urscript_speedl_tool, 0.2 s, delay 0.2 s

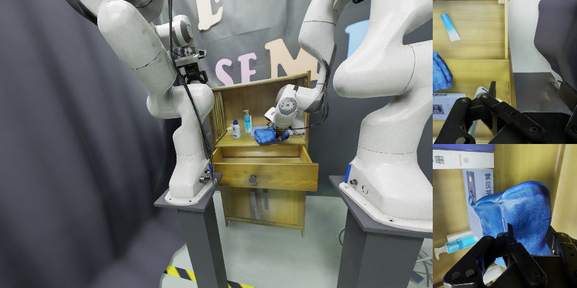R 330 281 903, 17 58 80, -17 82 -55, 46. L -108 -23 942, 4 99 14, -95 0 30, 88. Camera 348, -4 30 95, 99 14 0

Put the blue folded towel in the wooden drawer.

speedl(in_tool([0.003, -0.007, -0.085, -0.16, 0.39, 0.31]), a=5) # right
rq_move(238) # right
speedl(in_tool([0.000, 0.000, 0.000, 0.00, 0.00, 0.00]), a=5) # left
rq_move(0) # left
